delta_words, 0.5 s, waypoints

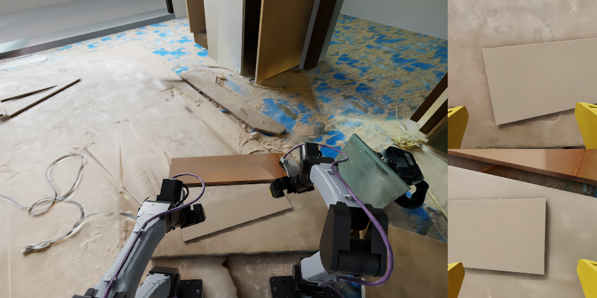R 214 708 423, -25 93 26, 94 17 30, 93. L -160 715 314, 12 93 34, 96 -19 21, 93. Camera 812, -3 74 67, 100 3 0

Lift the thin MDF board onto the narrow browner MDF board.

R left 8 down 3 near 2 ccw 2 tipleft 2 L up 2 away 2 tipaway 2 tipleft 1
